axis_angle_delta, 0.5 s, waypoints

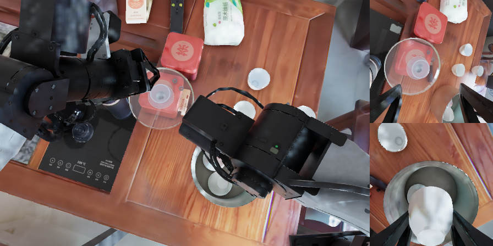R 212 -77 154, 8 -13 -99, -82 -58 1, 47. L 365 111 207, 35 -45 -82, 0 -88 48, 71. Camera 173 38 630, 24 -2 -97, -6 -100 1

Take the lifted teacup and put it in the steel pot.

right position: -0.5 -0.9 -0.2; rotation: -0.91 0.40 -0.14 2.9; gripper: 4.1
left rotation: -0.84 -0.45 0.32 0.1; gripper: 7.2
